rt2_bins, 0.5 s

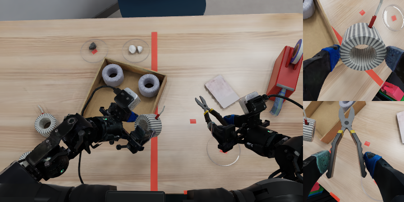R 241 -149 161, 52 62 -58, 48 -78 -40, 47. L 241 33 133, 31 -65 -70, -69 -65 30, 62. Camera -1 -11 865, 39 3 -92, 2 -100 -3

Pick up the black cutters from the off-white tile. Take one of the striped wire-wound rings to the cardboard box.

0 107 139 140 141 135 139 137 139 106 136 104 113 125 128
